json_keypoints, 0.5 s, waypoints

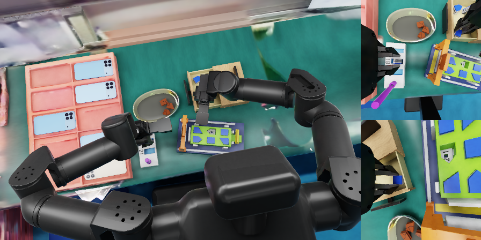R 445 -35 30, 16 -6 -99, 29 96 -1, 24. L 298 214 73, 2 -19 -98, -100 -4 -1, 23. Camera 65 122 1175, 25 -4 -97, -14 -99 0
{"right": {"points": [426.0, -28.2, 148.5, 438.2, -56.1, 30.3, 451.2, -13.7, 30.0]}, "left": {"points": [295.8, 236.3, 191.2, 276.7, 212.7, 73.1, 319.5, 214.4, 73.6]}}

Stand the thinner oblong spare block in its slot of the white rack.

{"right": {"points": [426.0, -18.2, 217.3, 428.7, -25.1, 96.5, 440.6, 4.5, 99.3]}, "left": {"points": [271.8, 231.5, 272.6, 287.8, 172.1, 166.0, 335.9, 196.4, 173.6]}}
